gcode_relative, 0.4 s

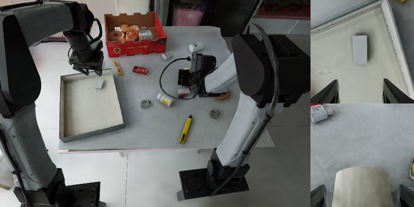R 448 -253 31, 82 -4 -56, -6 -100 -1, 76. L 417 153 102, 15 -3 -99, -19 -98 0, 47. Camera -60 -1 556, 56 -12 -82, -13 -99 6

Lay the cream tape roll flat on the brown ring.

T1 G91 G1 X-0.4 Y-0.1 Z-0.6 A0.0 B0.0 C0.0 S42.8
T2 G91 G1 X0.0 Y0.0 Z0.0 A0.0 B0.0 C0.0 S47.4
